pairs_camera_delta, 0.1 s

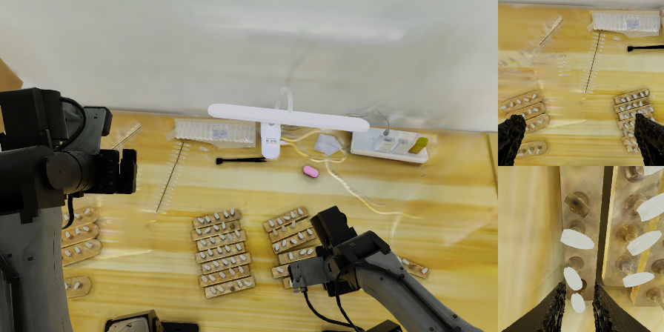R 179 244 811, -1 40 92, -22 -89 39, 25. L -243 4 605, 0 -4 100, 100 3 0, 94. Camera 854, 1 -39 -92

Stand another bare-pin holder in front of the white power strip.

R: position x=+0 y=+0 z=+0 grip=-14 | L: position x=+0 y=+0 z=+0
